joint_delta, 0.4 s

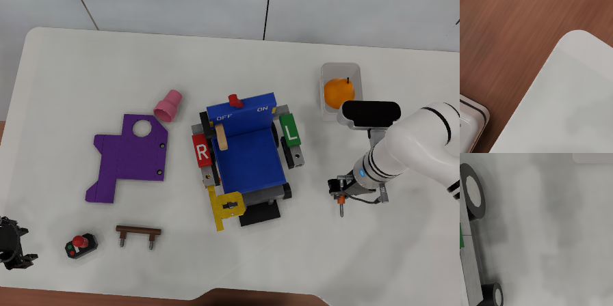R joints 47 93 -119 -65 -115 -83 207, 346 -198 68, -5 10 -99, 7 -99 -11, 14. L joints -8 -54 118 99 99 67 43, 231 391 111, 5 -7 -100, 88 48 0, 47. Camera 160 18 920, 30 1 -95, 2 -100 0

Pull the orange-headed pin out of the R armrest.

R529564464635450534521486 L500500500500500500500501
